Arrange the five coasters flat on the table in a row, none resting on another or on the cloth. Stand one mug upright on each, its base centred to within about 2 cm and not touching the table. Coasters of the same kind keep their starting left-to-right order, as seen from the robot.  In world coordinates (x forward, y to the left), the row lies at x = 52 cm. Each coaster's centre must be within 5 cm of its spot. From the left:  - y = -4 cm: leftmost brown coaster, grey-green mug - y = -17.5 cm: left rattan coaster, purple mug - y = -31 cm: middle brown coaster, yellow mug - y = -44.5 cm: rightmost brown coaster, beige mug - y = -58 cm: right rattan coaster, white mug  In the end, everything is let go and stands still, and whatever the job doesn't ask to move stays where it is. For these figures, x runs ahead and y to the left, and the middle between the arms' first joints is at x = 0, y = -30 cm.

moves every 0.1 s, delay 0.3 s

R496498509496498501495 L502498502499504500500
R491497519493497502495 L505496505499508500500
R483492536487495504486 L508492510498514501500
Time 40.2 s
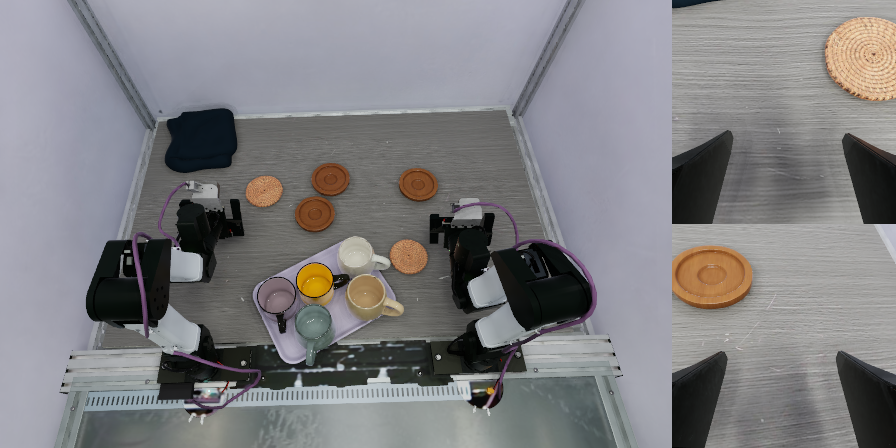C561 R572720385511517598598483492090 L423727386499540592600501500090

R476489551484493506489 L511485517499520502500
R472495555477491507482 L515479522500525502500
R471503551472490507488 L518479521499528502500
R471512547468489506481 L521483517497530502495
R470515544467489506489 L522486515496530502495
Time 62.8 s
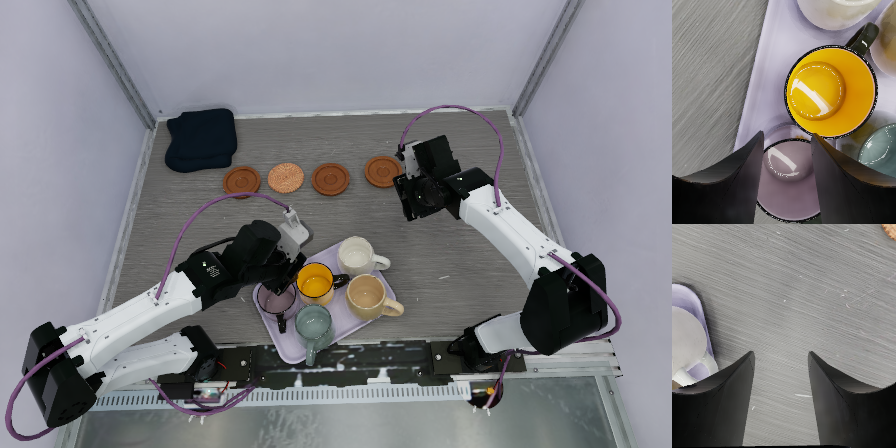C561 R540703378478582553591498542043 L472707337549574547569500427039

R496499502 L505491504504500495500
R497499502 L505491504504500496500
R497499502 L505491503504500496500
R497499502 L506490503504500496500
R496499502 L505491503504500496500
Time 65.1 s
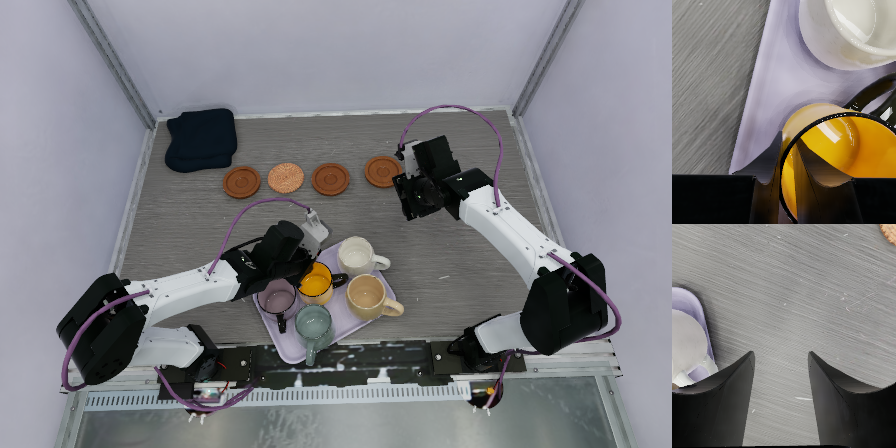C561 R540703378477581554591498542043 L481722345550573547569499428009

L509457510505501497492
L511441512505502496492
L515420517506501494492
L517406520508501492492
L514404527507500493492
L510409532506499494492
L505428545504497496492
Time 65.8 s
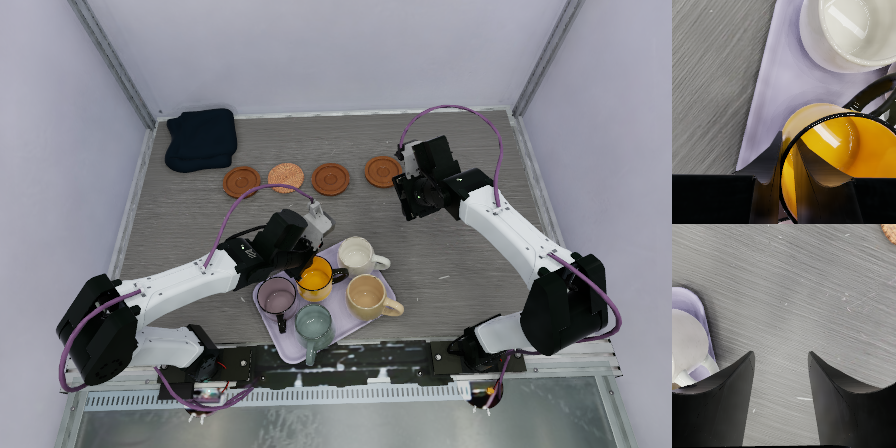C561 R539703378477581554591498542043 L482713347547575545569500428009

L505449554502496497492
L504473561501496498492
L505484564502496498492
R493498495500497498500 L508489567504497496492
R486497489501493497500 L511488570506497494492
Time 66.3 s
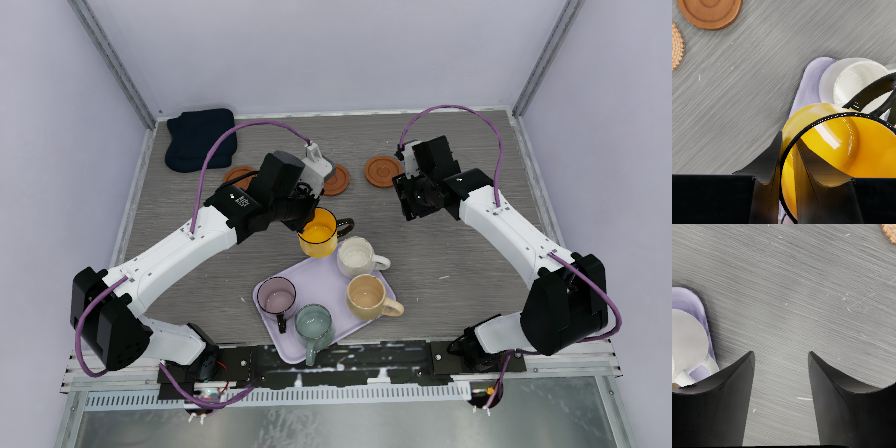C561 R539703378477581554591498542043 L484688364545573552575501434009

R475494480501487494500 L513487572507497493492
R470492473502482491500 L514487575509496493492
R468492468502480488500 L515486577510496492492
R469491468504479486500 L515487577511496492492
R470496474505480485500 L514487578511496493492
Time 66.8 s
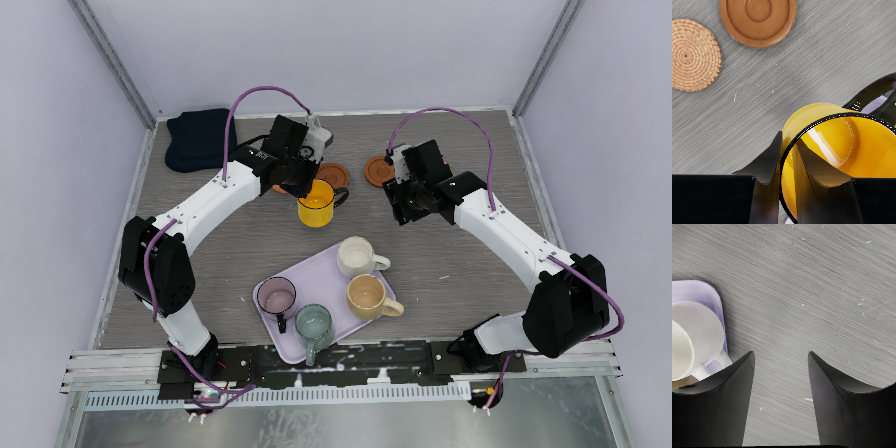C561 R532702374472580552586498551043 L481697388534579550582500443009

R471500482506481486500 L513487579511495493492
R481508497506488489500 L512491573511495493492
R491517509504495491500 L509497563510496494492
R499513516504500494500 L506499541508497495492
R502508514504501495500 L507497527508499495492
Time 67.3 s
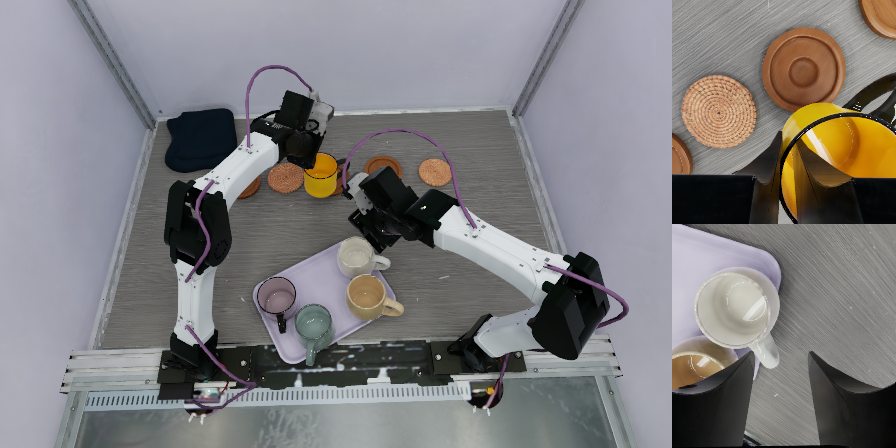C561 R517702358466583544567488574043 L482706415530579554587501451009

R505505511503500496500 L509483517509500495492
R506504509503500496500 L511471516511500494492
R506505508502500495500 L511468516512500494492
R507505507502501495500 L510469515511500494492
R507504507502501495500 L510470514511500494492
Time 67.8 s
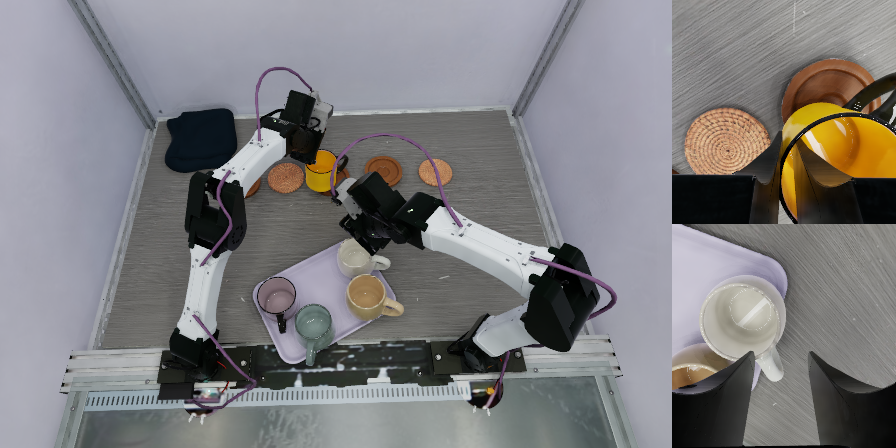C561 R514705360466583545564485575043 L481717424527581553589500454009

R507504507502501495500 L510470513510501494492
R507504507502501496500 L510470513510500494492
R507505507501501496500 L510470512510500494492
R507505507501501496500 L509470512510500494492
R507504506501501495500 L510470512510501494492
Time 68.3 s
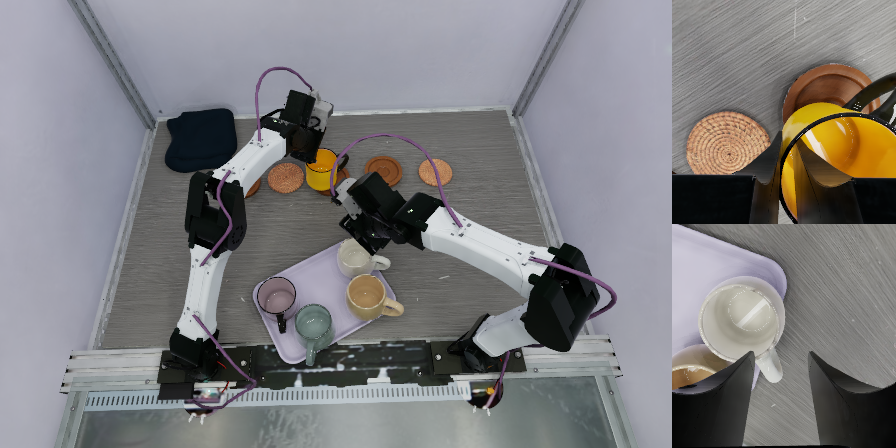C561 R514705360466583545564484576043 L482717425527580554589501454009

R506504506501501495500 L510470512510501494492
R506504506501501496500 L510469512510500494492
R507504507501501496500 L510469512510500494492
R507504507501501496500 L510469512510501494492
R507504507501501496500 L509469512510501494492
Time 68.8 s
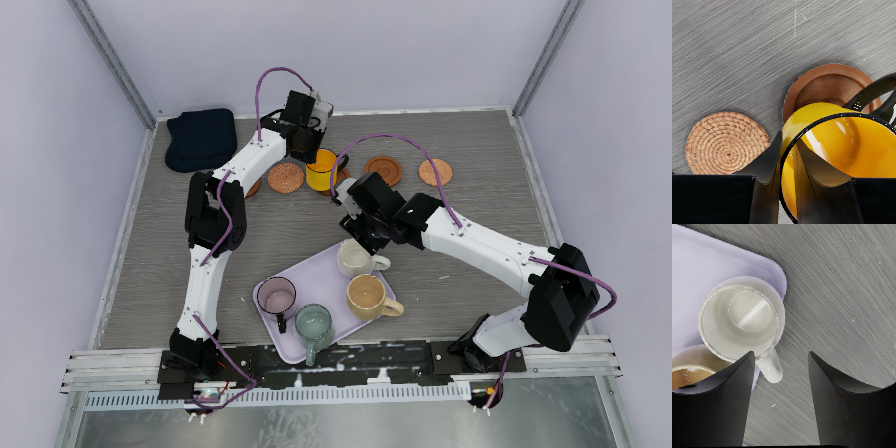C561 R514705360466583545564484576043 L482717425527580554589501454009

R506504506501501495500 L510469512510500494492
R506504506501501495500 L510469512510501494492
R505504505501501496500 L510469512510501494492
R506503505501501496500 L510469512510501494492
R506502505502501496500 L510469512510500494492
R506502505502501496500 L510469512510500494492
R505502505501501497500 L509470511509501494492
R505502505501501497500 L508471510508500495492
R505502505501501497500 L508471509508501495492
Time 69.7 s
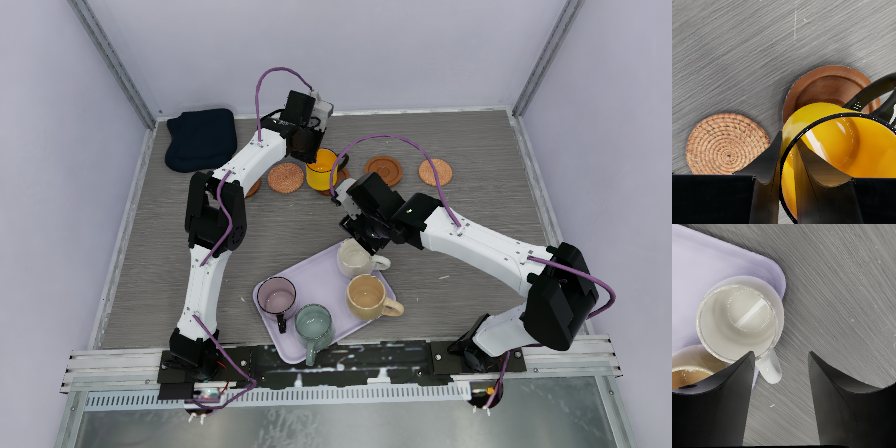C561 R514706360467583546564484575043 L482717425528579554589501454009

R505502505501500497500 L508471509508501495492
R501512510501500497500 L516474510510500494492
R498522515501499497500 L523477512511500493492
R495533518501498497500 L523482512511500493492
R494540519501497497500 L520487511510500494492
R494539516501498498500 L517491509509501494492
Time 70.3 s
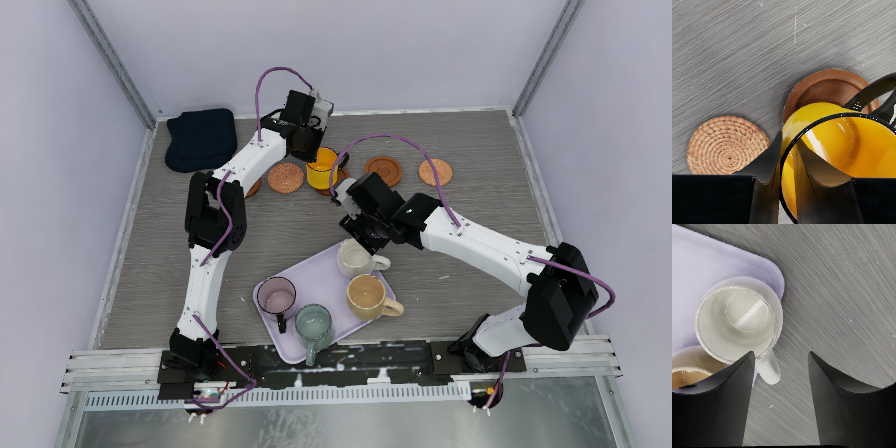C561 R514706361467583546563483576043 L482717426528578556589501454009

R493535513 L513493509508500495492
R493529510 L510492510508500495492
R495526509 L510490511508500495492
R496517508 L510490509507500496492
R497510507 L509491507506500496492
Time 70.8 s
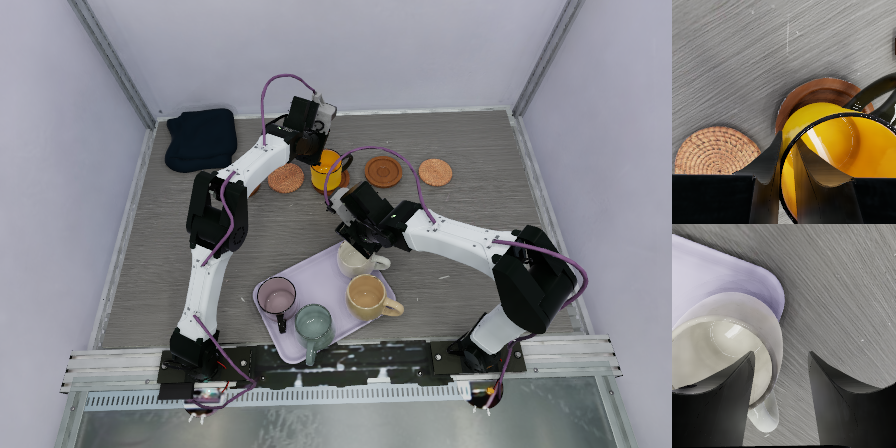C561 R513721364470584545562481576043 L485720427530576558589501454009

R498504506501499501460 L508491505505500497521
R500503504501499500460 L507492505504500497521
R501504503500499499472 L507492504504500498519
R501504502500499499490 L505495501
R501504502500499499489 L503486497
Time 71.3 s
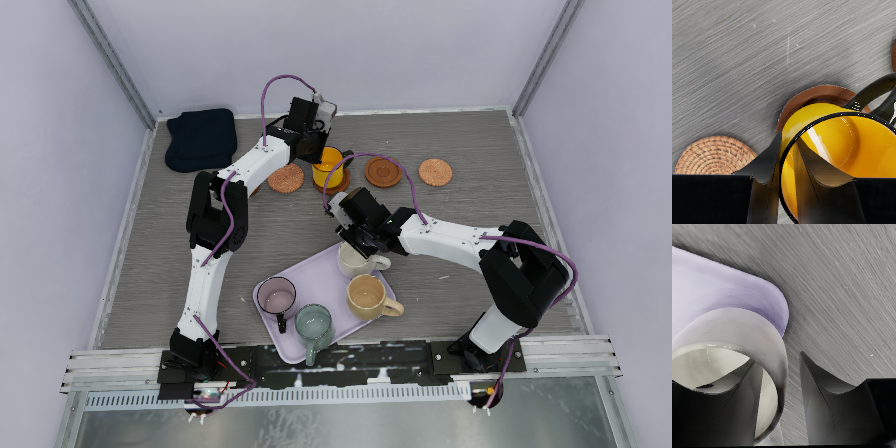C561 R511725366468583546562481576020 L486719429531573561589501454018

R501504502500499499489 L501477493
R501495504 L497459485
R500486506 L493440478
R499469510 L487427463
R498452513 L483421452503501498500
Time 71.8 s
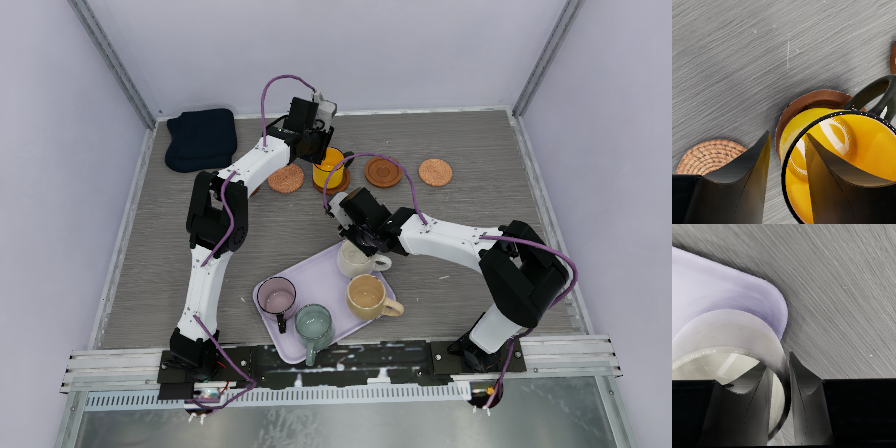C561 R511726366468583546562481576012 L486719429531573561589501454028

R501435524501502501490 L478440436501501499500
R505427532502504503490 L477462428499501500500
R524440539501509502490 L476484422497500501500
R540457542500513500490 L478494423497500502500
R550474543499516499490 L479493426498500501500
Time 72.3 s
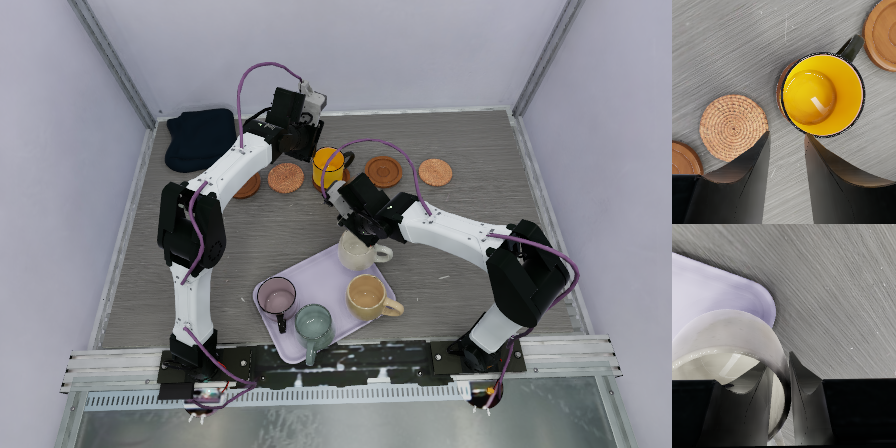C561 R512715370470584546562481576012 L479700414531572562589500454028

R552482543498516499490 L478489429500500501500
R549482546500516500490 L477487430500499501505
R547478550502516501490 L476489429500499501505
R546477552504516502490 L475493427498499502505
R546479553504516502490 L473499425496499503500
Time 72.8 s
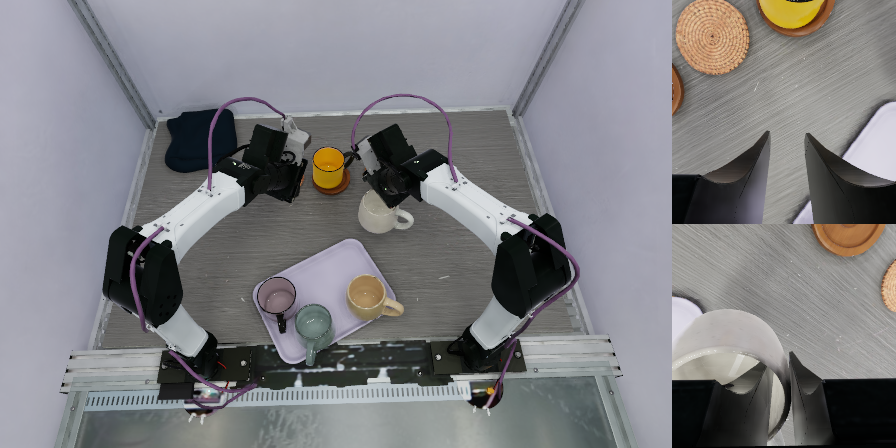C561 R528704387481584550576481561012 L471699384531576557588500453029

R547484552504516502490 L471501424495498503500
R548488552503516501490 L470503424495498504500
R548491552503516501490 L468505423494498505500
R549492552504517501490 L467507422493498505500
R549493552504518501490 L468516428493497506500
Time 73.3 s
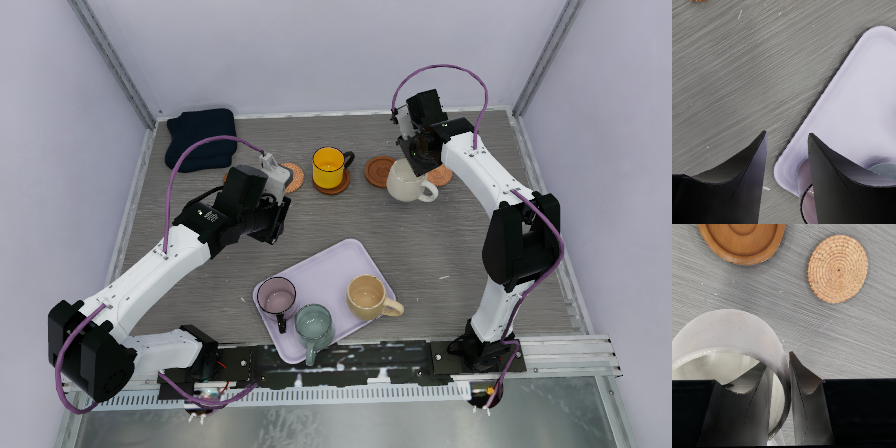C561 R548703407494584554589480541012 L463695356532576557588499452034

R550494551504519501490 L469525433492496507500
R546499548504518501490 L476534459493495507500
R544505542504518500490 L484537483494494507500
R530510526504513500490 L488527499497493506500
R518511514504509500490 L494516504499495504500
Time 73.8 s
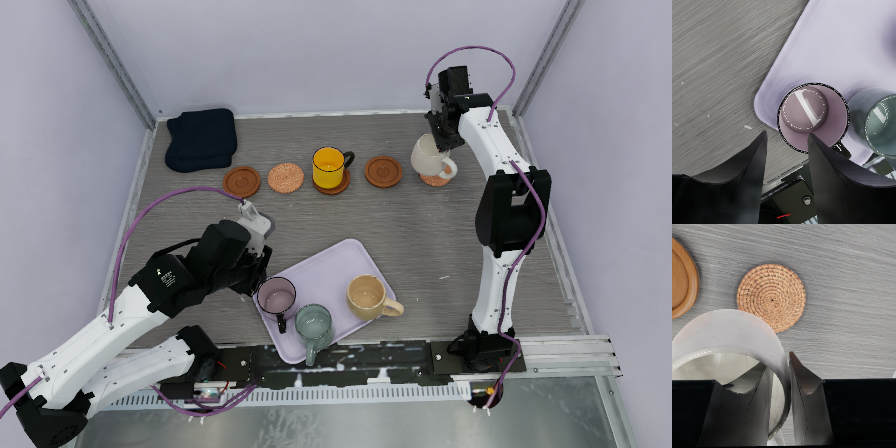C561 R567707428504584553596481522012 L457696328534577553586498448034

R506500508505505500490 L498504505501496501500
R501491509506503500490 L499500505502497500500
R501485510507503500490 L498501505501497501500
R501483510507503500490 L498501504
R501484509506503500490 L498501504
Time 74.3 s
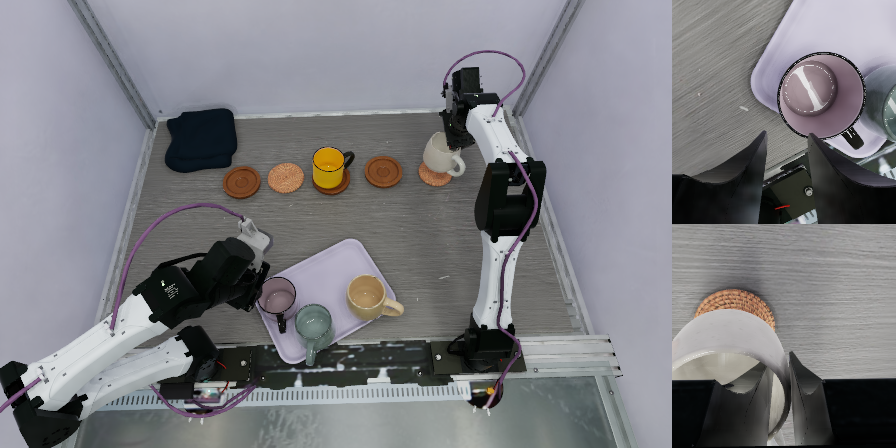C561 R577716434510586550598481511012 L454703325529581551587499451034

R501484508506503500490 L498501504
R501484508506502500490 L498501504
R501484508506502500490 L498501504
R501484508506502500490 L498501504
R501484507505502500490 L498501504
R501484507505502500490 L499501503
R501485507505502500490 L499501502
R501485507505502499490 L499501502
R501485507505502499490 L499501502
R501485507505502500490 L499501502
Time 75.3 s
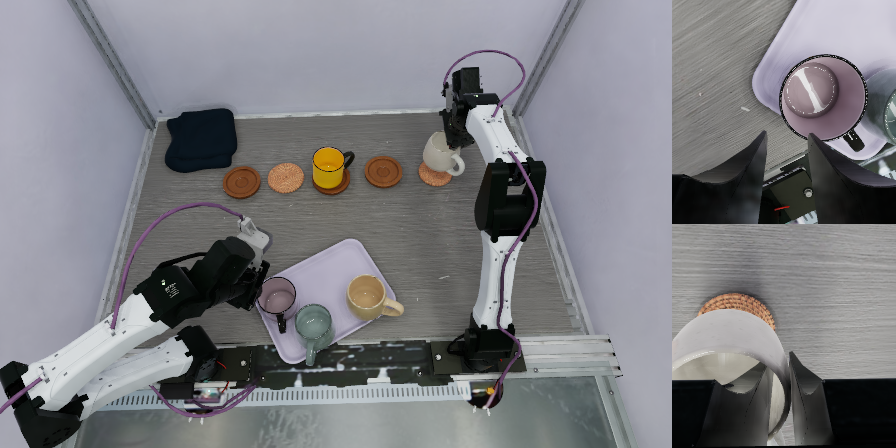C561 R577716435510585551598482511012 L454703325529581551588499453034

R501485507505502500490 L499501502
R501485507505502500490 L499501502
R501485507505502499490 L499501502
R501485507505502499490 L499501502
R501485507505502499490 L499501502
R501485506505502500490 L499501502
R501485506505502500490
R501485506505501500490
R501486506505501499490
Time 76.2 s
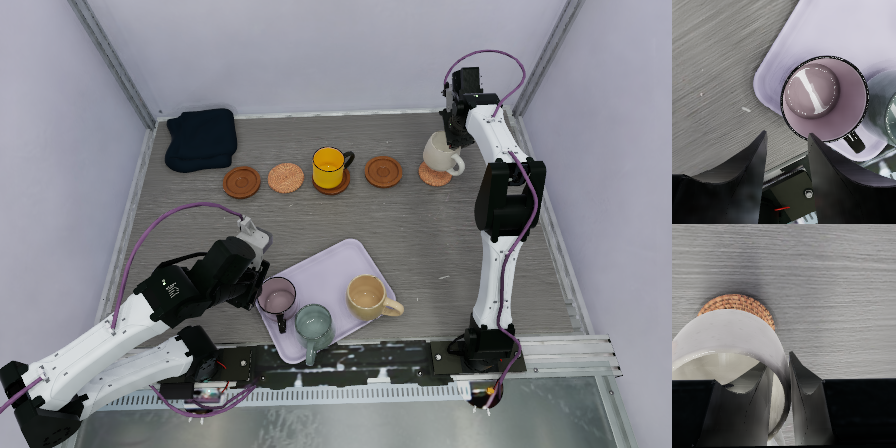C561 R577716435511585552598481510012 L454703326528581552588499453034

R501486506504501499490
R501486505504501499490
R501486505504501499490
R501486505504501499490
R501495503504501499490 L502509506
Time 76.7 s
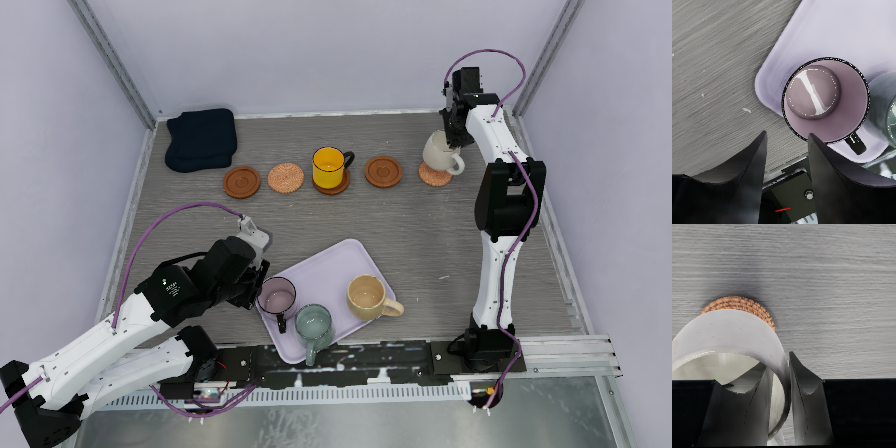C561 R577716435511585552598482510012 L454703326527581552588500453034

R501504502505501498490 L504517513500499500500
R500513500505501498490 L506527518
R500515498505501498490 L510530520501500499500
R500502503507501498490 L513528516502503498500
R499491510510501498490 L515526513503504496500
R499493509508501499490 L515521510503504495500
R499497506506500499490 L513518509503504495500
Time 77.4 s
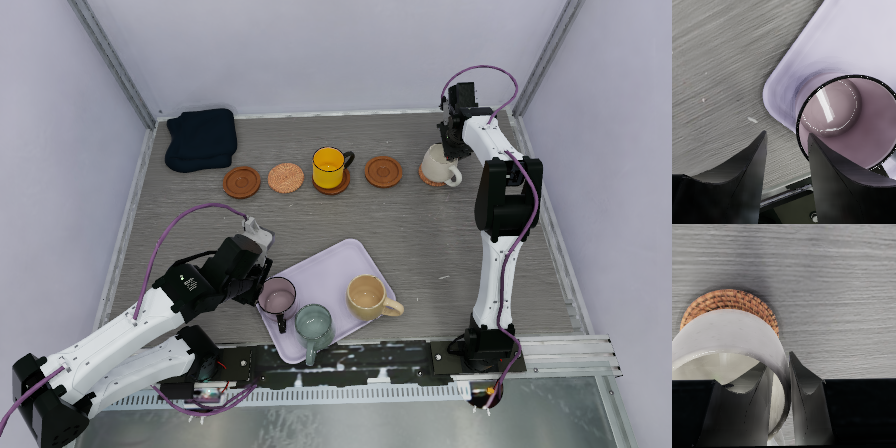C561 R577726433512586550598481510012 L453713331521583552591503459034

R499497503504500499490 L512509507502504495500
R499498502 L510503504501504496500
R498498502502500499518 L508498502501504497466
R499498501502500499518 L507498500501504498466
R499498501502500499517 L504499499500504499478
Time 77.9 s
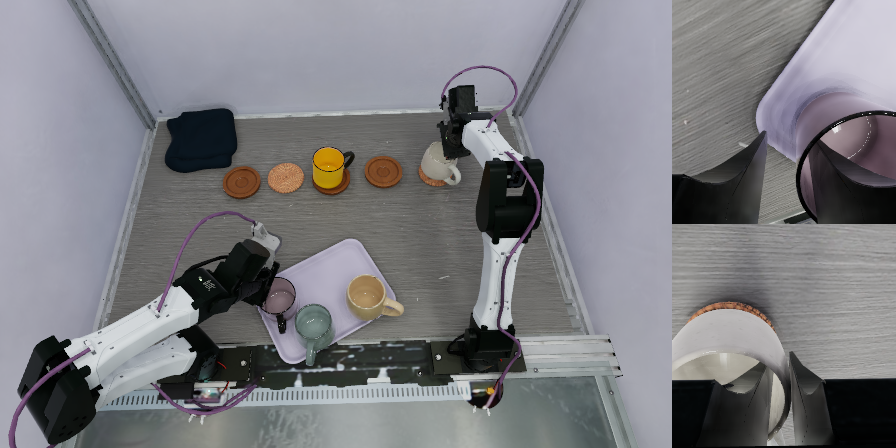C561 R577726435512583555598480508012 L455723334522582552591502459034

R499501497 L500500499500502501493
R498492492 L500500499500502501493
R497483489 L500501499500502501493
R496466483 L499491500
R495451478 L497480501
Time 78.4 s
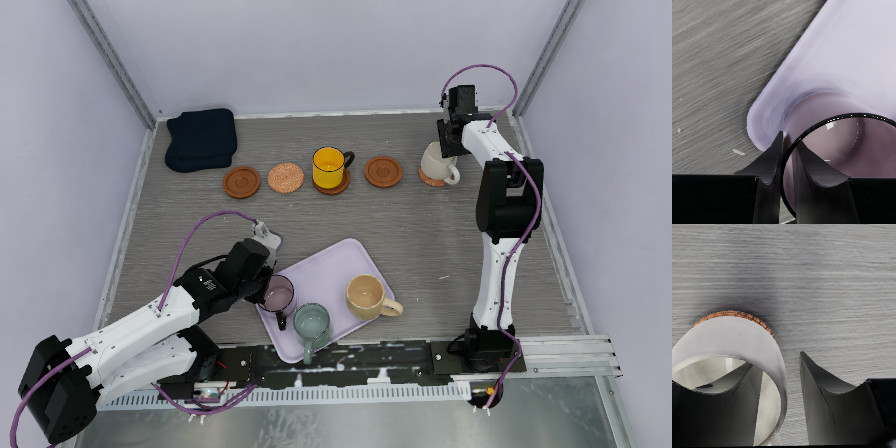C561 R577725437512581558598480508029 L456722334525581553591500458008

R492436470499499499500 L493461504
R489428466499498500500 L490442507
R483429458500494500500 L494431524502503498493
R478434451499491501500 L499429537503505496493
R473445443498487501500 L503450553502506497493
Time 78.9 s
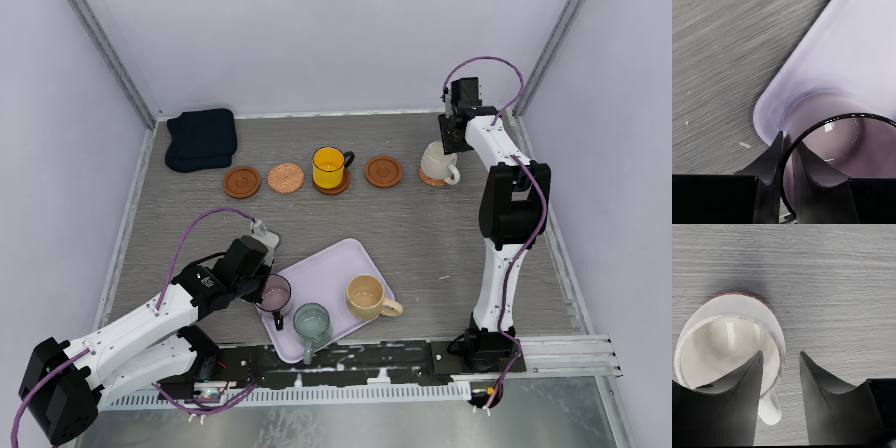C561 R576714432511581558598480509029 L454720334521583551591502459008

R470458436496484502500 L508469562500508498493
R467478430494482501500 L513483569500510497493
R465489428493481501500 L517483576504510495493
R463500426494480501500 L520477584508509493493
R462505427495480501500 L521473589511509492493
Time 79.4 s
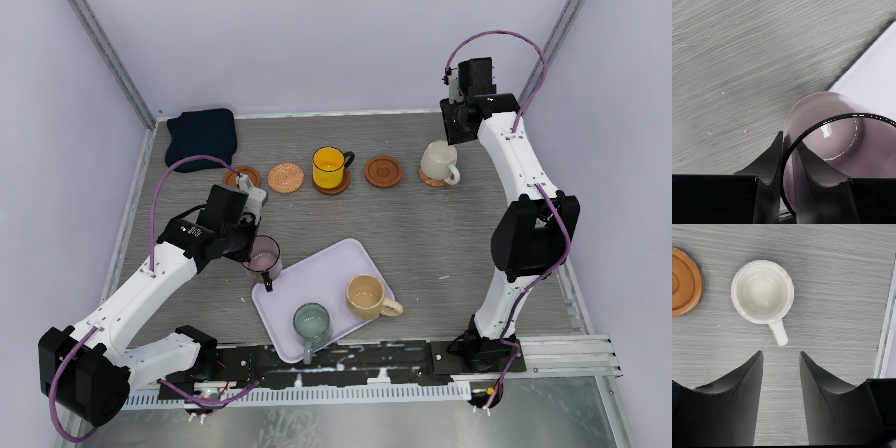C561 R568687417504576565597481517029 L449705351516586549593503464008

R463511428496481501505 L520473590511508492493
R464514431497482502505 L519475589510507492493
R464519434497483502505 L518476587509507493493
R465521436498483502500 L517477585508507493493
R464522438498484502500 L516477583507507494493
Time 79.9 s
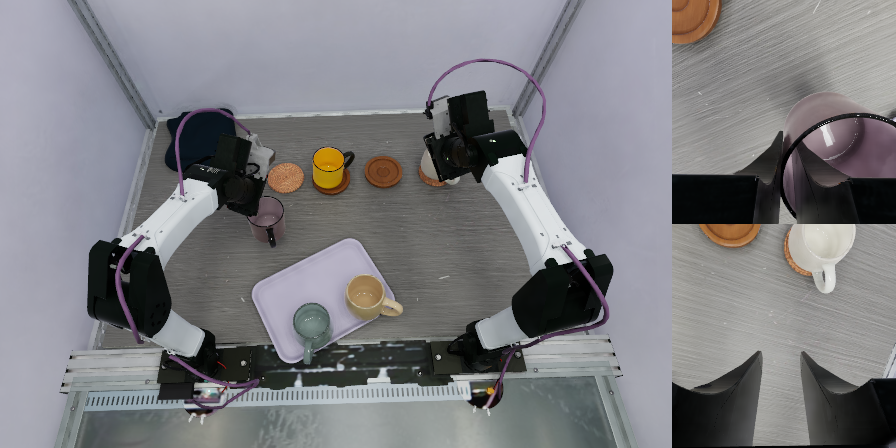C561 R555683389489576564591483537032 L449706380517587546592503462008

R465521438499486502500 L515479579506506494493
R466521439499487502500 L513485572504506495493
R469522439499489501500 L513492565503506495493
R472523441499490500500 L512501540502506495493
R473524442499492500500 L511506518501506495493
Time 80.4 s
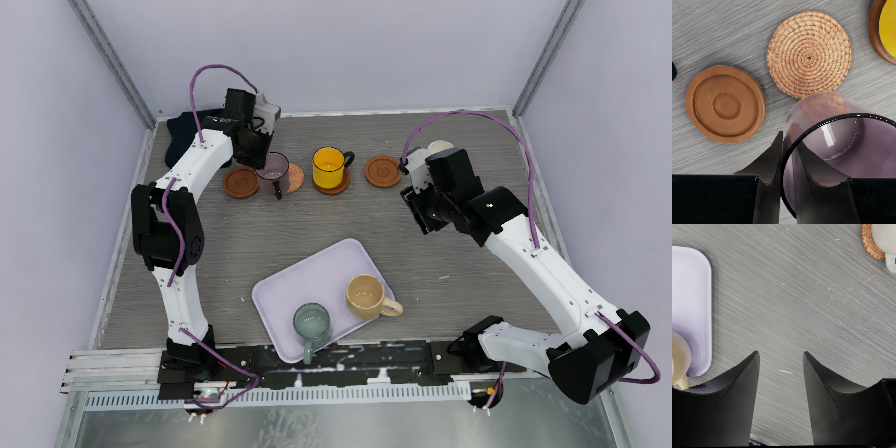C561 R540688362470575560580485558035 L450707414518584550592503461008

R475531452499494499500 L510499500501506495493
R477537463500497498500 L512487499503506495493
R485538486 L512481503505506494493
R491536503500505497500 L512478505506505494493
R497523511501506498500 L513477505506505494493
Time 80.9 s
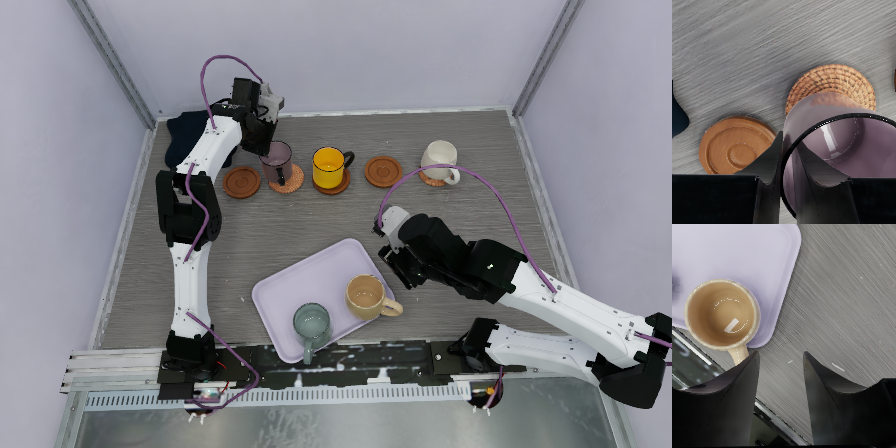C561 R526694337453572552565488575035 L449715427518586548592503461008

R499513511501505499500 L512477505506505494493
R501507507501504499500 L512477505506505494493
R503506505501503498500 L512477505506505494493
R505508503500503497500 L512478504506505494493
R506509503500503496500 L512477505506505494493
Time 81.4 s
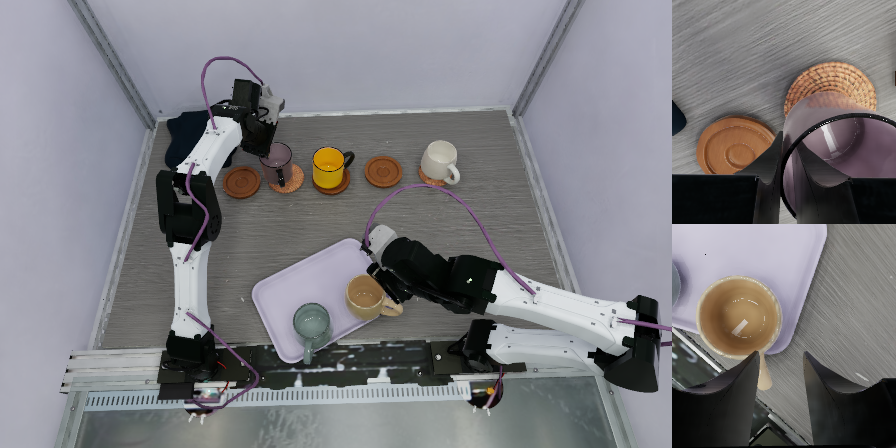C561 R522703334453572551565489575035 L450716427518586548592502460008

R507509503500503495500 L512477505506505494493
R507510502500503495500 L512475505506505494493
R507509502500502495500 L512475505506505494493
R507509502500503495500 L512475505506505494493
R507509502500502495500 L512475505506505494493
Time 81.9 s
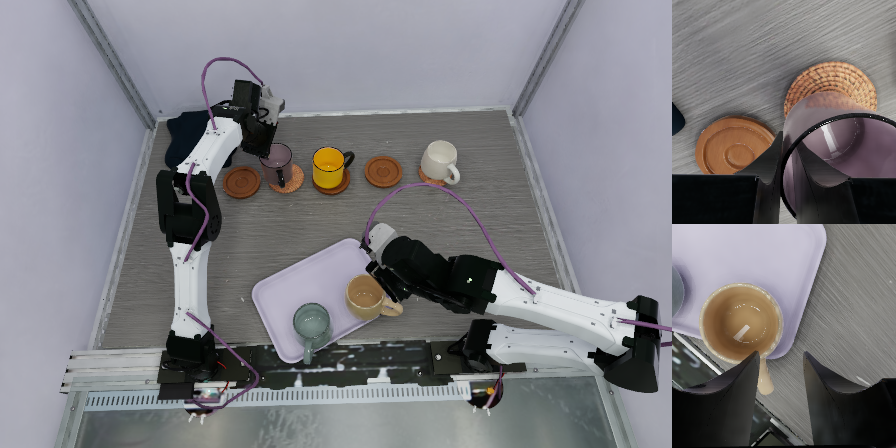C561 R521702335452571552566489575035 L450716427518586547592502460008

R507509503500502495500 L512475505506505494493
R507510502500502495500 L511476505506504495493
R507510502499502495500 L509476505506503496493
R507509502500502495500 L506477506506502497493
R507510502499502495500 L505478505506501498493
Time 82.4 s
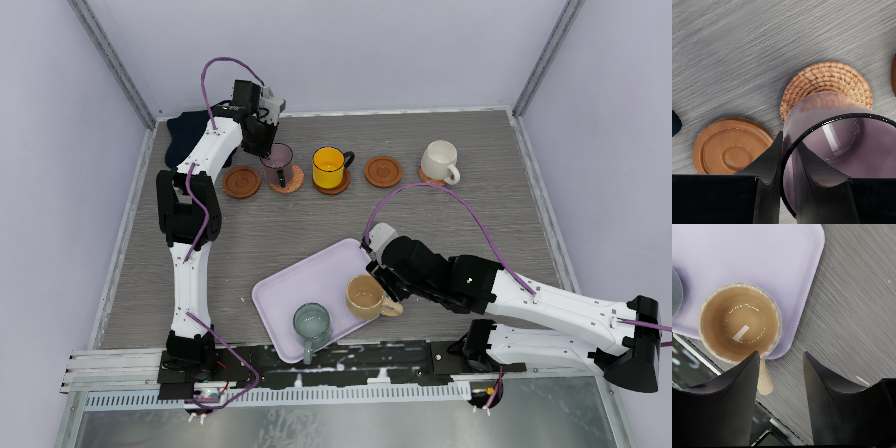C561 R521702335453571553566489574035 L451716426521586547591500459008

R507510502500502495500 L504478505506501498493
R507509502500502495500 L504478505505501498493
R506509501500502495500 L504478504505501498493
R507510502499502495500 L503478504505501498493
R507510502499502495500 L503479504505501499493
